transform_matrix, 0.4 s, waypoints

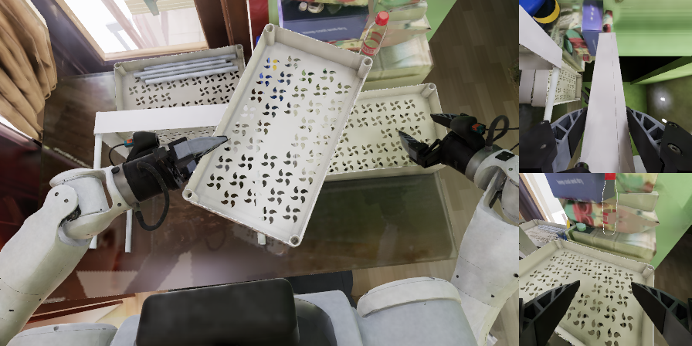R 354 -399 156, 74 33 -59, 39 -92 -1, 80. L 307 16 313, 29 -96 0, 0 0 100, 49. Camera 96 -49 892, 27 1 -96, -11 -99 -4
right matrix: 0.543 0.395 0.741 0.354 0.222 -0.919 0.326 -0.399 0.809 -0.013 -0.587 0.156; gripper: 0.080
left matrix: 0.957 -0.001 0.290 0.307 0.290 0.000 -0.957 0.016 0.000 1.000 0.000 0.313; gripper: 0.049

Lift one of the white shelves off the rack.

right matrix: 0.484 0.476 0.735 0.367 0.325 -0.877 0.354 -0.395 0.812 0.068 -0.579 0.180
left matrix: 0.958 -0.005 0.288 0.306 0.288 0.002 -0.958 0.015 0.004 1.000 0.004 0.314; gripper: 0.006
